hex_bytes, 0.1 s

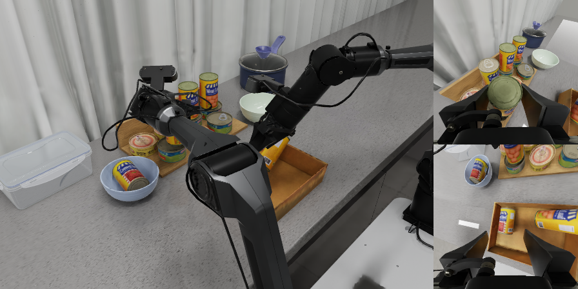R 93 481 695, -53 85 3, 54 30 79, 67. L -104 483 847, 12 53 84, 99 -6 -11, 54. Camera 623, 0 57 82, 100 0 0

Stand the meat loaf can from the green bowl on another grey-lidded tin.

7AF7D282C7C87EF8474F78007FD804800800800DDA
